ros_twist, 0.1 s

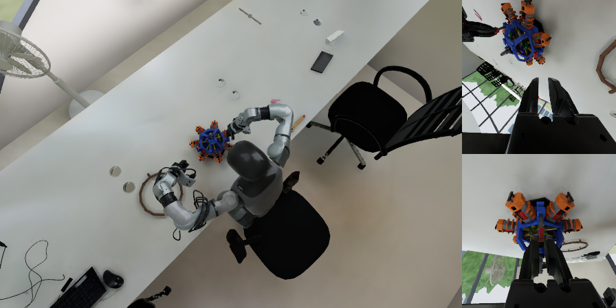R 278 -96 124, 27 39 -88, -81 59 2, 7. L 287 168 201, 35 -54 -76, 5 83 -56, 15. Camera -76 196 1235, 23 -20 -95, -68 -74 -1

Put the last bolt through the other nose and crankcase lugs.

right_twist: {linear: {x: -0.001, y: 0.000, z: -0.006}, angular: {x: 0.00, y: 0.00, z: 0.00}}
right_gripper: {position: 0.000}
left_twist: {linear: {x: 0.000, y: 0.000, z: 0.000}, angular: {x: 0.00, y: 0.00, z: 0.00}}
left_gripper: {position: 0.015}
